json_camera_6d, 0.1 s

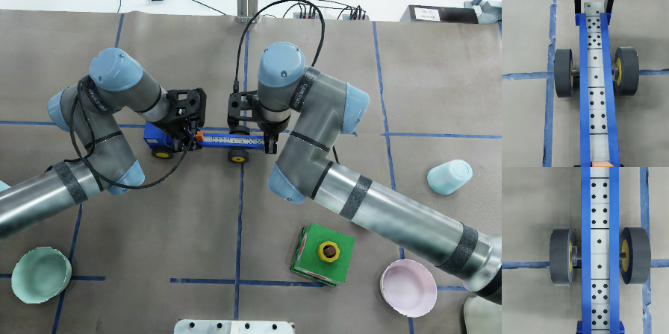R 47 -64 829, -1 35 94, 5 -94 35, 31. L -139 -70 840, 33 33 88, -4 94 -34, 33. Camera 807, 1 -35 -94
{"right": {"position": [0.047, -0.064, 0.829], "rotation": [-0.999, -0.054, 0.006, 0.053, -0.936, 0.348], "gripper": 0.031}, "left": {"position": [-0.139, -0.070, 0.840], "rotation": [0.942, -0.082, -0.325, -0.035, 0.940, -0.339], "gripper": 0.033}}

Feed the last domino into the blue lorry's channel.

{"right": {"position": [0.054, -0.072, 0.807], "rotation": [-0.998, -0.055, 0.007, 0.054, -0.936, 0.348], "gripper": 0.031}, "left": {"position": [-0.139, -0.070, 0.840], "rotation": [0.942, -0.082, -0.325, -0.035, 0.940, -0.339], "gripper": 0.000}}
